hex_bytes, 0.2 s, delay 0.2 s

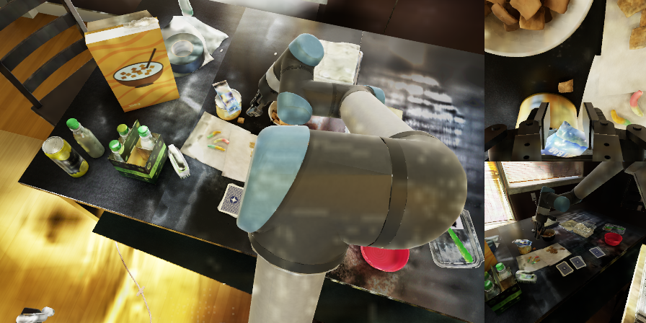R 33 761 573, -39 91 14, -34 0 -94, 28. Camera 855, 0 89 45, 100 0 0

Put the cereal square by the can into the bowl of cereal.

7E77FF879800800800AA9
